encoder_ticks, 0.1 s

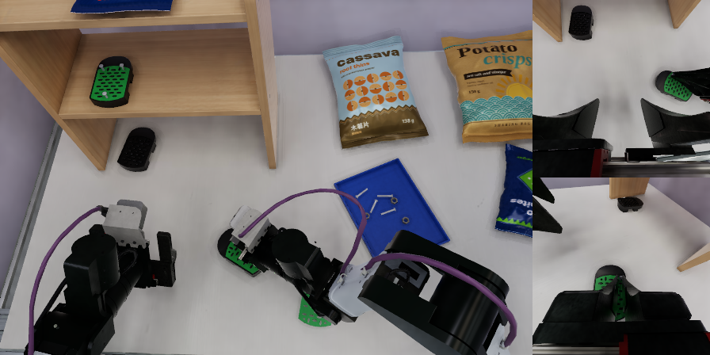R joints 57 121 46 59 2 -7, 282 112 40, 56 79 -27, 83 -54 14, 6. L joints -11 37 16 -15 -3 -3, 234 269 88, 81 -9 -58, -11 -99 0, 82. Camera -14 -12 852, 46 9 -88, 4 -100 -8
2700,3426,2573,2722,2073,1967,6,1924,2470,2232,1879,2009,2019,82

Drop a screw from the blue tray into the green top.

2701,3423,2580,2730,2075,1964,0,1924,2470,2232,1879,2009,2019,82
